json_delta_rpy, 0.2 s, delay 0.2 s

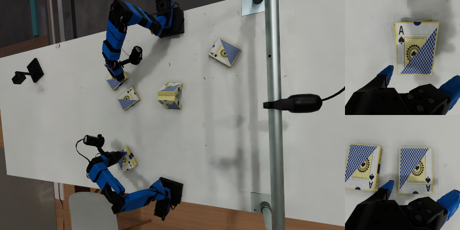R 215 -130 42, 39 34 -86, 61 -79 -3, 85. L 198 188 57, -4 3 -100, 89 46 -2, 84. Camera -251 -32 645, 36 7 -93, -93 -1 -36

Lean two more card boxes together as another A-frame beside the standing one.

{"right": {"position": {"x": -0.9, "y": -0.3, "z": -5.7}, "rotation": {"roll": -0.3, "pitch": 0.4, "yaw": -0.1}, "grip": 0.75}, "left": {"position": {"x": 1.6, "y": -0.9, "z": -2.0}, "rotation": {"roll": -0.5, "pitch": -0.7, "yaw": 0.1}}}
